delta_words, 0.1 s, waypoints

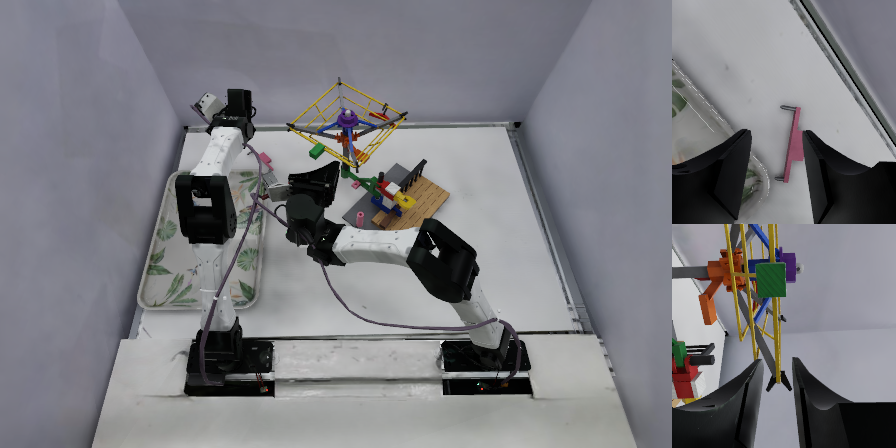R -9 698 552, 17 -1 98, 1 -100 -1, 24. L -296 831 769, -48 63 61, 58 -28 76, 43. Camera 959, 0 87 50, 100 0 0

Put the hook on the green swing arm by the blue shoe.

R right 1 up 1 away 6 tipright 1 open 1 L tipaway 0 open 1
